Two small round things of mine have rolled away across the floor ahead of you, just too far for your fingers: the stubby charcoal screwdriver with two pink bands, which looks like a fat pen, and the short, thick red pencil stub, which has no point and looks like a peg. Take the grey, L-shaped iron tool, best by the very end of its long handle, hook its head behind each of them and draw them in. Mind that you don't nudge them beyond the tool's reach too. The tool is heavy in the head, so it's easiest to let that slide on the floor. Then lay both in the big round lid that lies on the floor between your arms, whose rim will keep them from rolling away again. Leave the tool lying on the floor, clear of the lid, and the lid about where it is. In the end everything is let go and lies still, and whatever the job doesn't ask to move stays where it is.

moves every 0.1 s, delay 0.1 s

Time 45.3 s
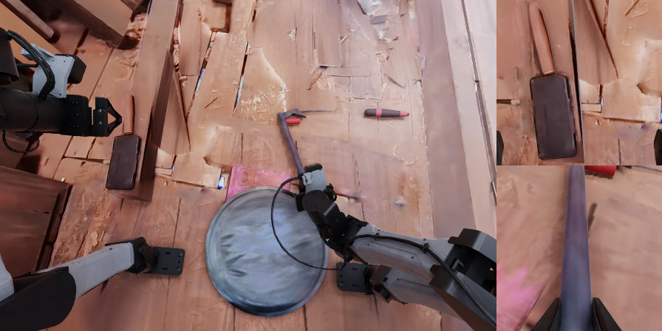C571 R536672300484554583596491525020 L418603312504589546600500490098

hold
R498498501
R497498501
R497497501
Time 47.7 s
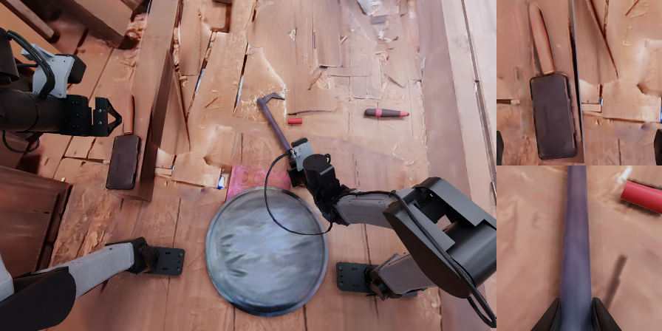C571 R529676319469557576590492542020 L418603312504589546600500490098

R480499501497492507500
R480498499497492507500
R481497499497493507500
R481497499497493507500
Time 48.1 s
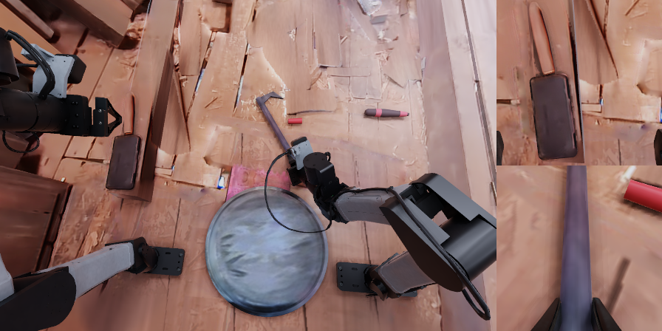C571 R528677320468558575590493543020 L418603312504589546600500490098

R481497499497493507500
R482497498498493506500
R487497498498495505500
R491497498499496504500
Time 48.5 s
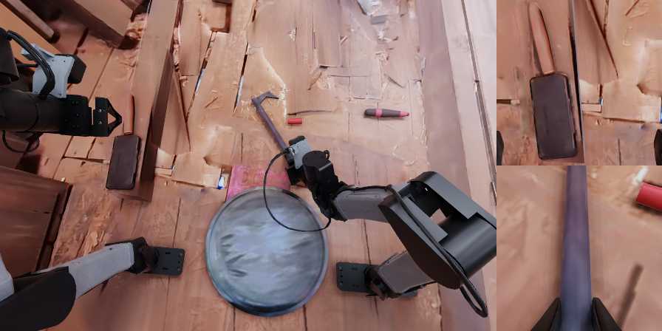C571 R526677320464558573588496546020 L418603312504589546600500490098

R494497499500498503500
R497498500
R499498501
R500498501
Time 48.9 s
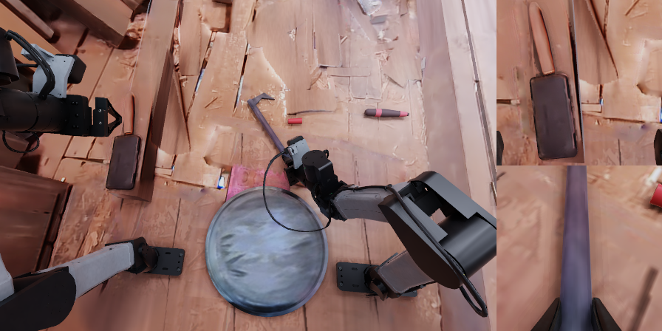C571 R524677320460558571587500549020 L418603312504589546600500490098

R500498501
hold
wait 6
R501499501501501499529
R501500501500501499529
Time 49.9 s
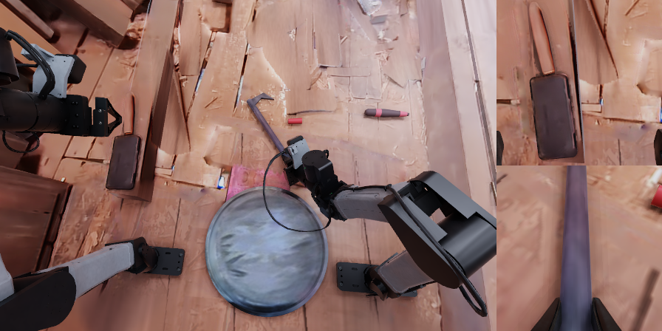C571 R523676320459557572587500549026 L418603312504589546600500490098

R503503499499501498516
R503503499
R503503499
R502502499
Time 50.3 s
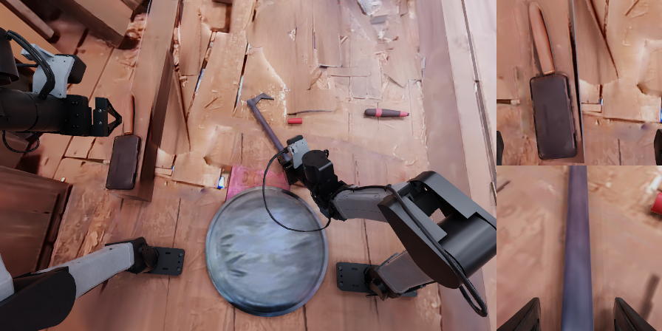C571 R523676320459556572587500549048 L418603312504589546600500490098

R502501500
hold
hold
hold
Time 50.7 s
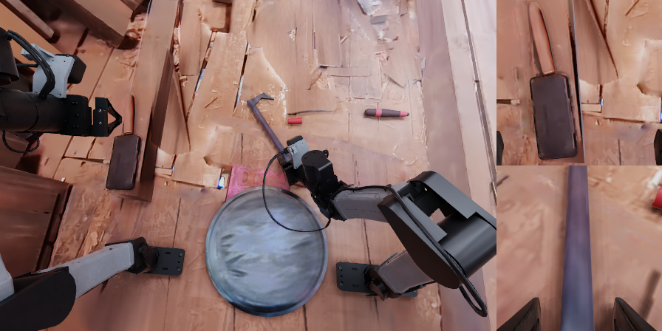C571 R523677320460557571587500549048 L418603312504589546600500490098

hold
hold
hold
R500480501500499499500
R500461502499498499500
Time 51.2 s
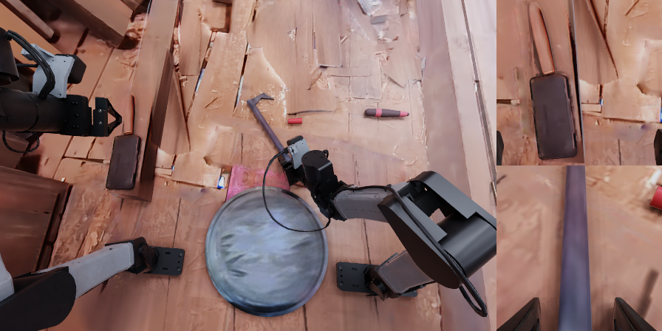C571 R524677320461559571587500549048 L418603312504589546600500490098

R500450509501494498500
R499450516503490498500
R502468518500485494500
R503481517498482491500
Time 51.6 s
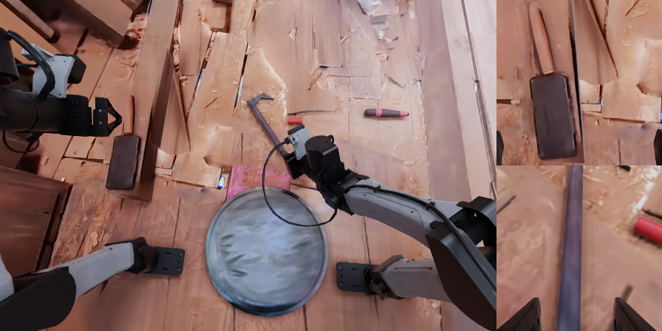C571 R525665321462564567585497552048 L418603312504589546600500490098

R501485518498479489500
R500488518497477489500
R501493518496476488500
R502498518496476488500
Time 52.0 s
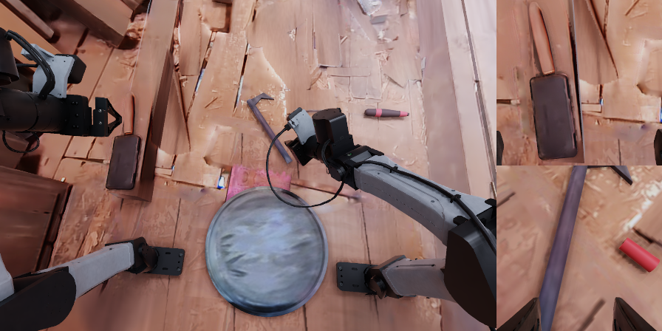C571 R527659327460573556574490566048 L418603312504589546600500490098

R502498518496475488500
R502499519496475489500
R503501520496476489500
R503504520496476489500
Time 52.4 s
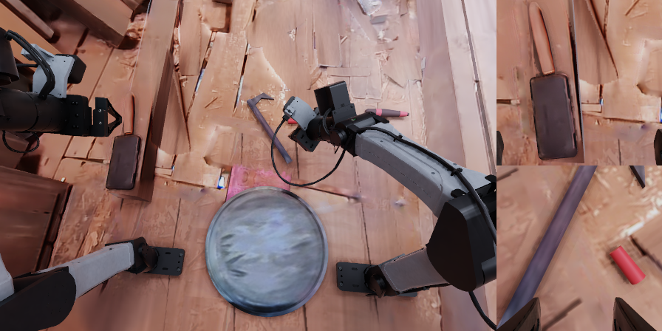C571 R529657332462583540556487582048 L418603312504589546600500490098

R504507520496476489500
R505509520496477489500
R506511520496477489500
R507512521496477489500
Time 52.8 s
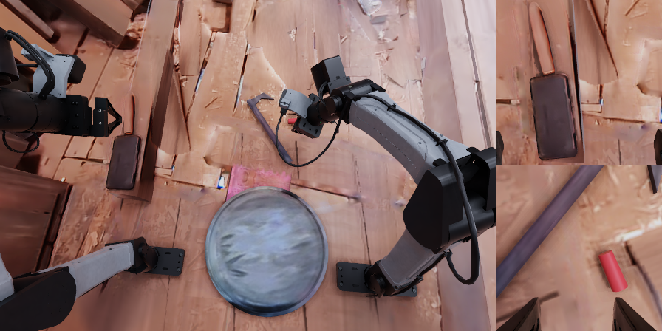C571 R531657338467591525535487593048 L418603312504589546600500490098

R508513521496479489500
R509514519497482490500
R509514516498485491500
R507512511498489494500
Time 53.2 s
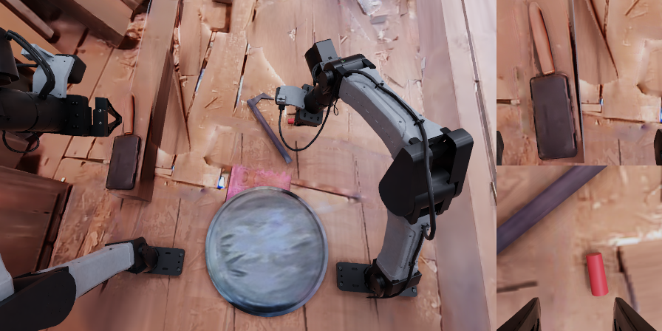C571 R532658343473595515514489598048 L418603312504589546600500490098

R508512510498491495500
R508513510497492495500
R508514510496492494500
R509516510496492494500
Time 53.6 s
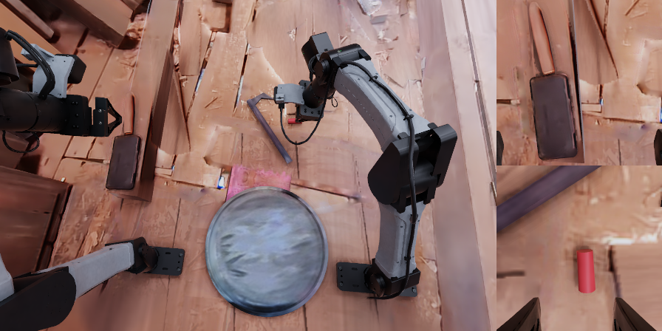C571 R532658346478597511504489599048 L418603312504589546600500490098

R508515509496493495500
R507514507497495497500
R506513505498497499500
R506513502
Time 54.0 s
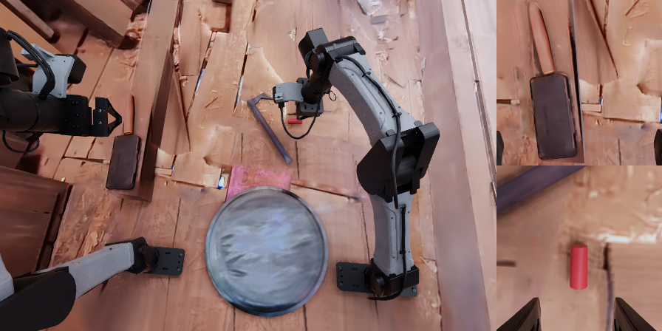C571 R533659348482598508496491600048 L418603312504589546600500490098

R506513501
R506513501497500500500
R506513500497501500500
R505512500497501500500
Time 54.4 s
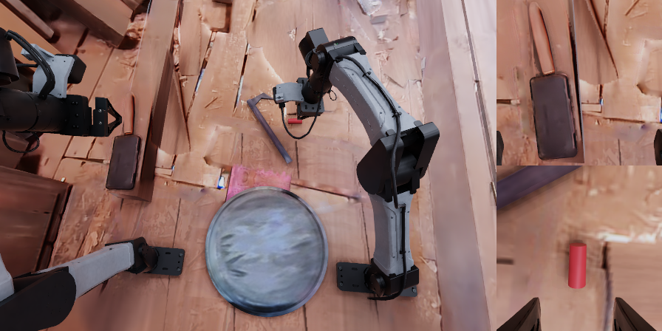C571 R534660349483598508495491599048 L418603312504589546600500490098

R502509499
R500507498
R499504498
R499501498
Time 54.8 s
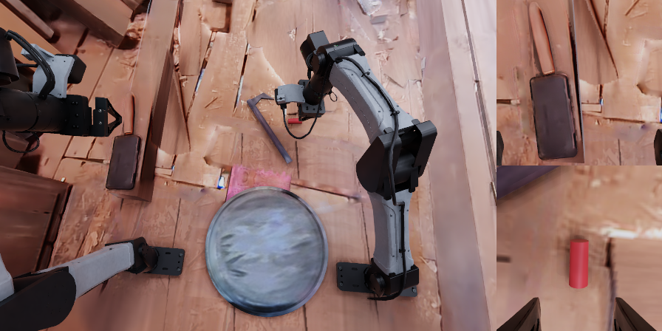C571 R535662349483598506496493600048 L418603312504589546600500490098

R499501498
R499501498
R499501499
hold
hold
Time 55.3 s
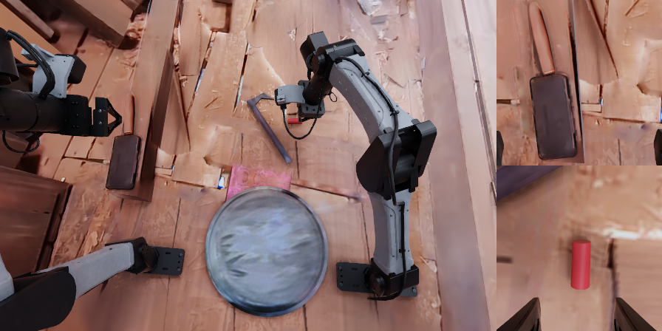C571 R535662348483598506496493600048 L418603312504589546600500490098

hold
R499510501
R498521503
R498527502
R498525502
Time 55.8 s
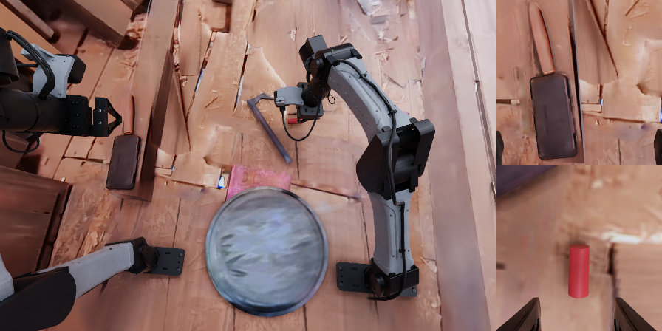C571 R535666349483598506496493600048 L418603312504589546600500490098

R498522501499501499500
R498515500
R498512500
R498511501
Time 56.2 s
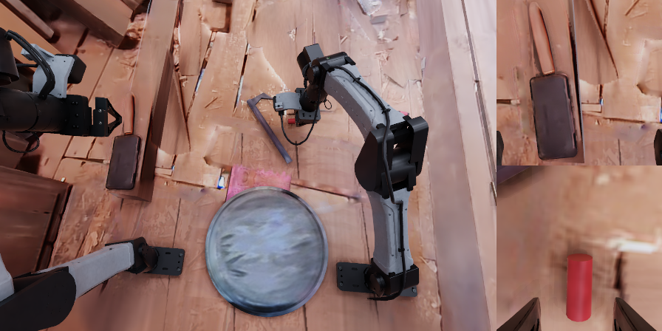C571 R534672350483598506496493600048 L418603312504589546600500490098

R498513501
R498514500
R498514500
R498512501499502500500
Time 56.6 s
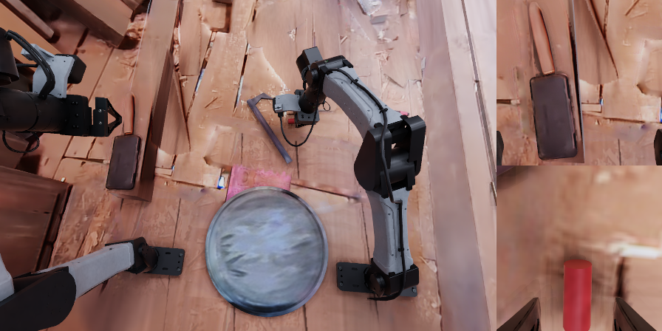C571 R534675350483598506496493600048 L418603312504589546600500490098

R498511501
R498508500
R498505499
R497504499
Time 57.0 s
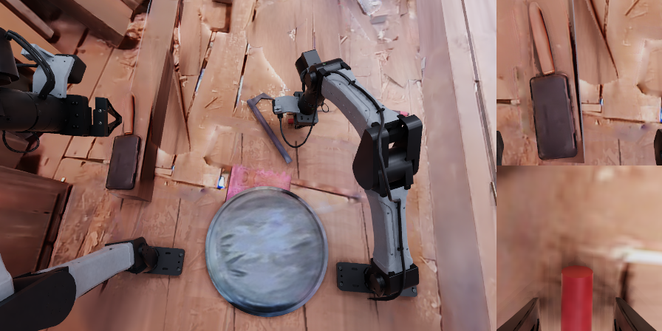C571 R534677350483598506496493600048 L418603312504589546600500490098

R497503500
R497503500
R498503500
R498502500
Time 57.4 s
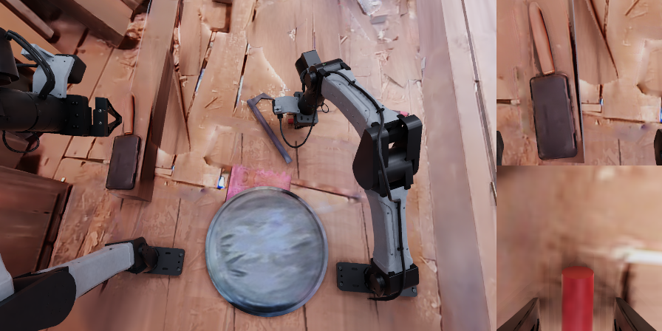C571 R534678350483598506497494600048 L418603312504589546600500490098

R499502499
hold
R499501500500500499494
R499500500500500499494
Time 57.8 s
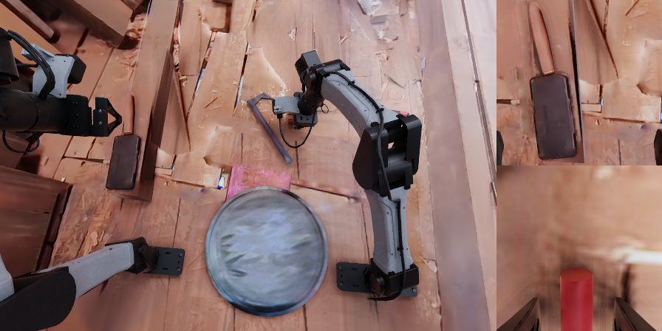C571 R534678350483598506498494600047 L418603312504589546600500490098

R500500500500500499488
R500500500500499499488
R500500500501499499488
R500499501501499499488
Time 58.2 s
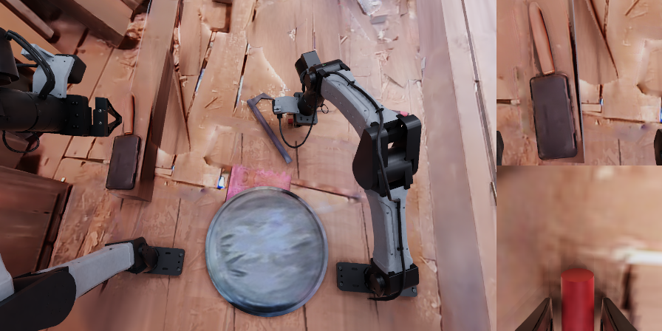C571 R534678350483598506499494600030 L418603312504589546600500490098

R500500501501499499488
R500499500500499499488
R500499500500499500490
R500499501501499500490
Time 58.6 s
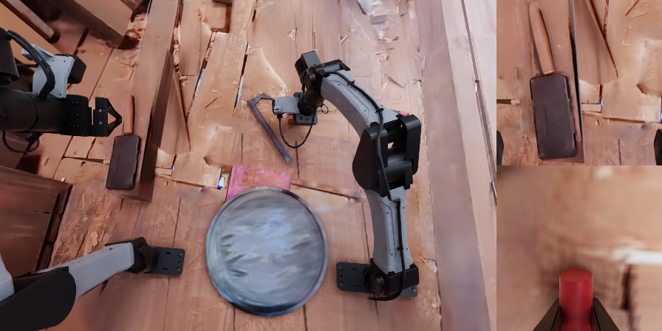C571 R534678350483598506499494600018 L418603312504589546600500490098

R500499500500500500494
R500499500500500500494
R500499500500500500494
R500499500500500500504
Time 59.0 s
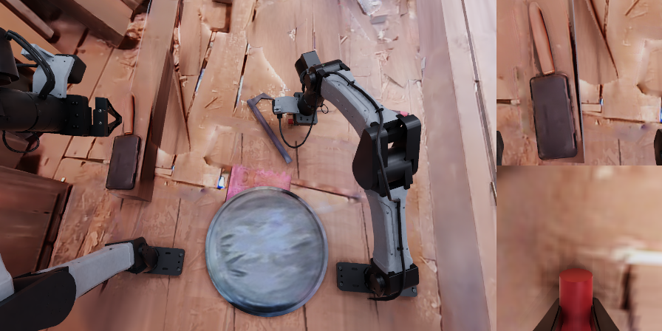C571 R534678350483598506499494600018 L418603312504589546600500490098

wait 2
R499482495
R497465489
R495453482
R492442480505500502500
R491442473506501502500
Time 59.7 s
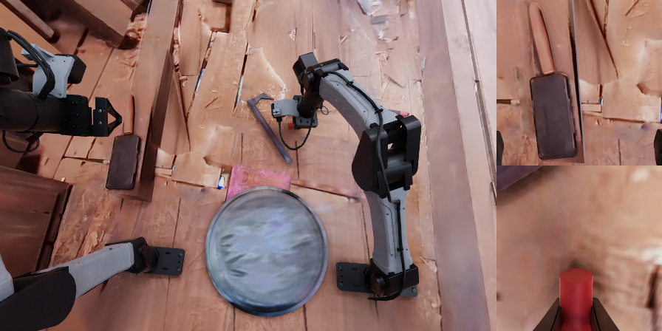C571 R534675345485599501497499600018 L418603312504589546600500490098

R492452465504502502500
R495469470502503502500
R495481468501503502500
R495486466502503502500
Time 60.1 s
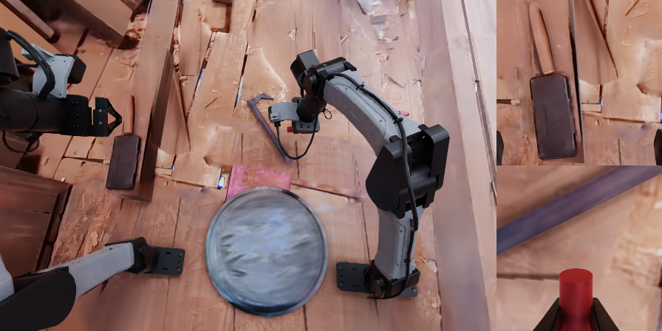C571 R531664336485599502495497600018 L418603312504589546600500490098

R494485461501503502500
R491482460502503502500
R492483461503504503500
R493485460502504503500
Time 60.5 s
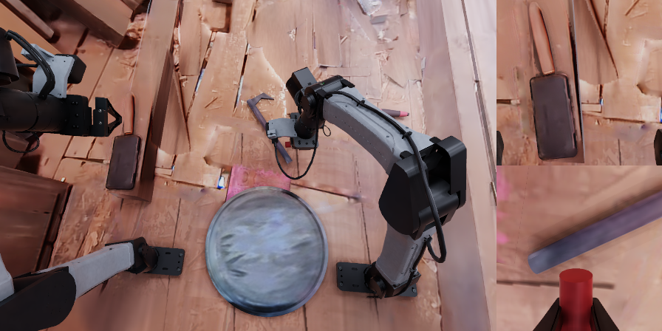C571 R528665321485599500494500600018 L418603312504589546600500490098

R493487459501504502500
R492488459501504502500
R492489460502504502500
R493490460502505503500
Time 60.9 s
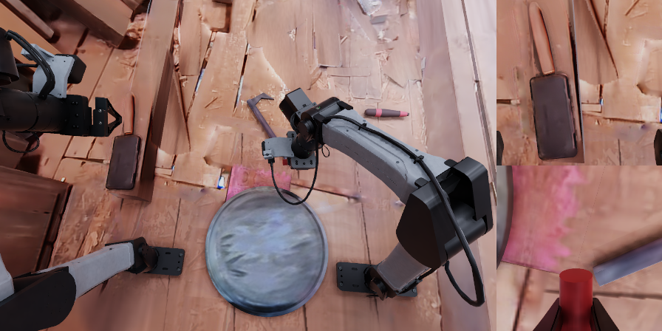C571 R526664307486599498494501600018 L418603312504589546600500490098

R493490460501505503500
R494491460501505503500
R493493460501505503500
R493496459501505503500
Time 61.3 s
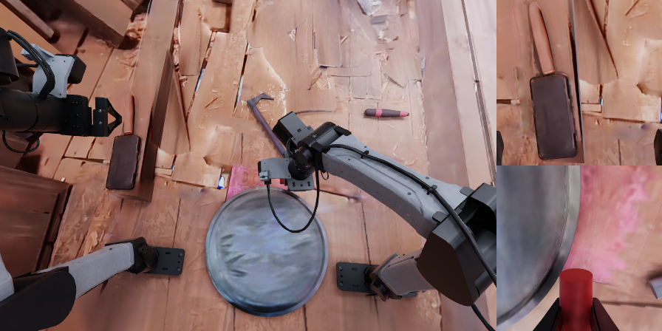C571 R523664293486599497494502600018 L418603312504589546600500490098

R494497464501505502500
R495502465500505502500
R495506468501506503500
R497506473501506503500
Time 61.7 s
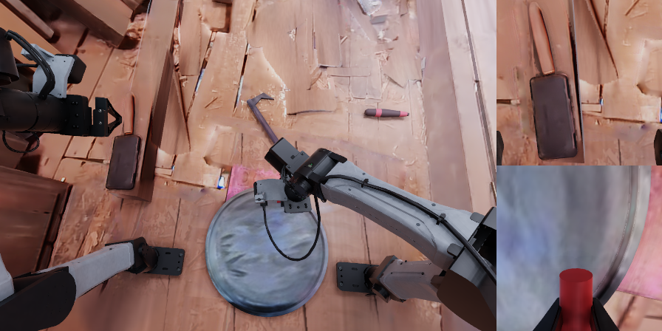C571 R520666280486599497493502600018 L418603312504589546600500490098

R498507479501506502500
R499508485501505502500
R499509487501504502500
R500507489501504502500
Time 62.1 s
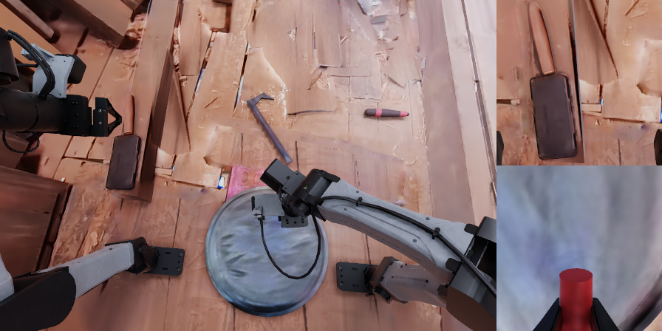C571 R519671273486599497495503600018 L418603312504589546600500490098

R500502493501504503500
R501502496501504503500
R500502497501503503500
R500502497501503502500
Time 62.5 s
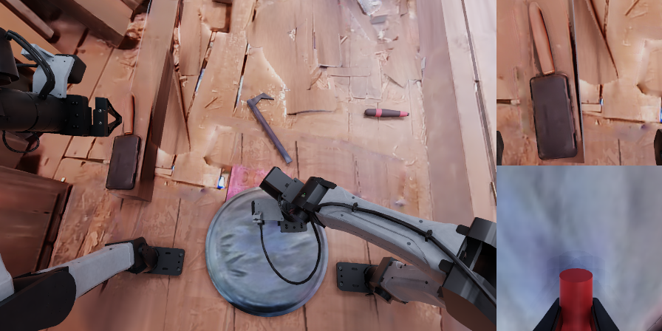C571 R519674270486599497496503600018 L418603312504589546600500490098

R500503496501502502500
R501505497501503502500
R502506496501503502500
R502504497
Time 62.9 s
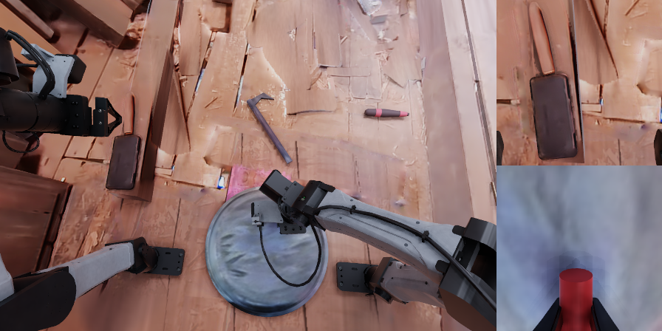C571 R518675270485599498496502600018 L418603312504589546600500490098

R502501498
hold
hold
hold
hold
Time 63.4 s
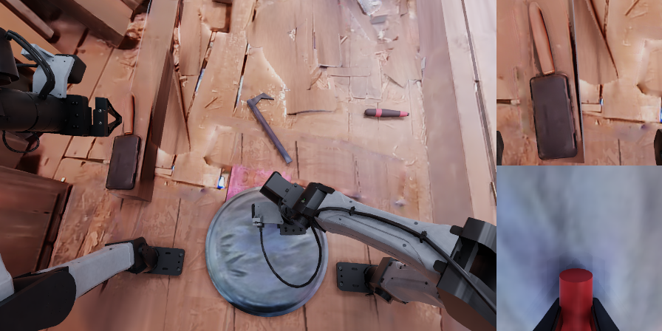C571 R519676269485599498496502600018 L418603312504589546600500490098

R501498499
R500497500
R499497500
R499497501
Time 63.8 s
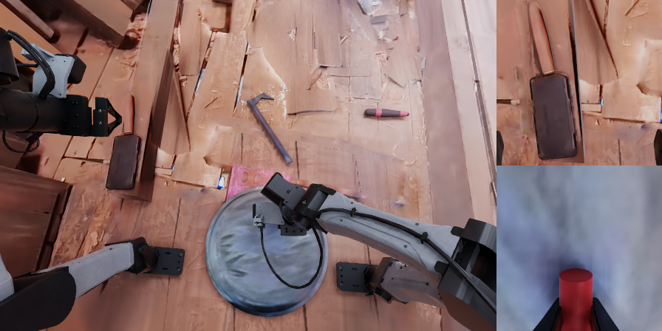C571 R519677269485599498498502600018 L418603312504589546600500490098

R499498500
hold
R500500500500499500531
R500500500499499500531
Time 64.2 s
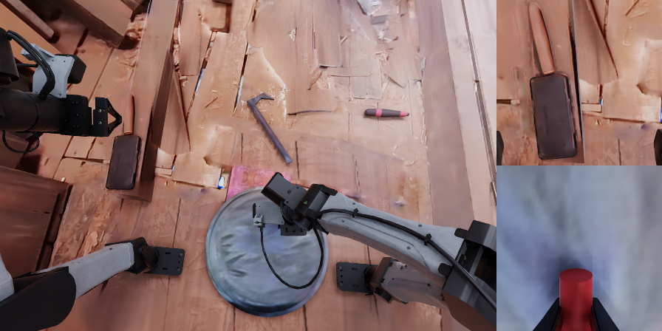C571 R519676269484599499499501600025 L418603312504589546600500490098

R500500500499499500517
hold
hold
hold
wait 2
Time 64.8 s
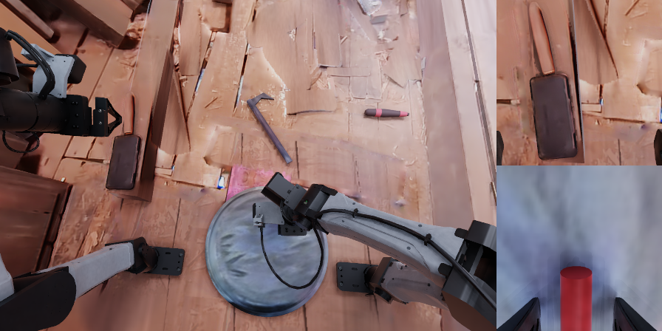C571 R519676269484599499498501600048 L418603312504589546600500490098

hold
hold
hold
hold
